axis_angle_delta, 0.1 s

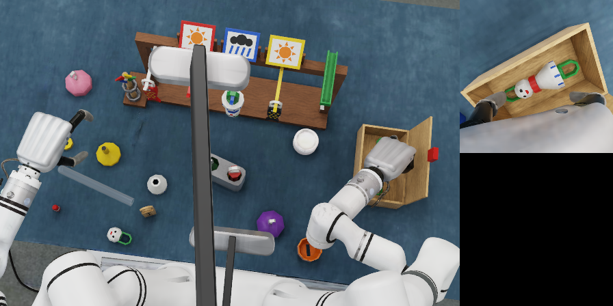R 347 -320 74, 8 -10 -99, 86 -49 12, 85, tips -5 73 144, -12 148 153, -14 79 81, -30 80 71, -46 83 61. L 298 327 240, 33 -59 -73, 87 -11 48, 63, tips 3 78 136, 19 136 150, 18 80 81, 34 81 71, 54 79 71. Camera -4 -1 1354, 26 3 -97, 11 -99 0

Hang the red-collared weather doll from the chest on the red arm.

right position: 0.6 -0.1 -1.5; rotation: 0.55 0.76 -0.35 0.1; gripper: 9.1; index: 0.0 0.0 0.0
left position: 0.0 0.0 0.0; gripper: 6.1; thumb: 0.0 0.0 0.0; index: 0.0 0.0 0.0
